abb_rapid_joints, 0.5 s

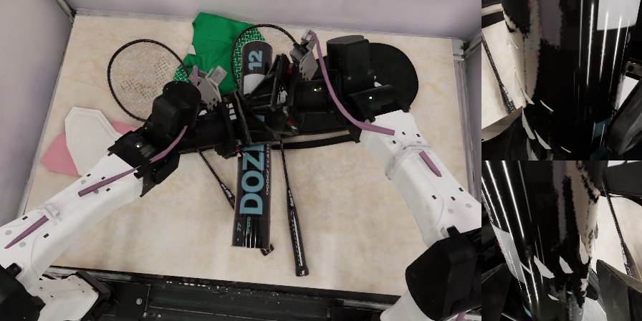R joints 21 115 96 -26 -53 47, 392 5 214, 10 90 -43, -1 -43 -90, 86. L joints -30 95 65 2 31 -64, 346 -17 209, 40 -82 -41, 3 -44 90, 62. Camera 149 3 776, 25 3 -97, 10 -99 -1
T_ROB_R: MoveAbsJ [21.0,115.2,95.8,-26.4,-52.7,47.2], vmax, fine, tool0;
T_ROB_R: g_MoveTo 86.1;
T_ROB_L: MoveAbsJ [-29.6,95.1,64.9,2.1,30.6,-64.0], vmax, fine, tool0;
T_ROB_L: g_MoveTo 61.7;

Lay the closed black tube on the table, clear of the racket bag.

T_ROB_R: MoveAbsJ [21.1,115.1,96.0,-27.3,-53.8,46.7], vmax, fine, tool0;
T_ROB_R: g_MoveTo 86.8;
T_ROB_L: MoveAbsJ [-29.6,95.1,64.7,2.4,30.5,-64.2], vmax, fine, tool0;
T_ROB_L: g_MoveTo 20.4;
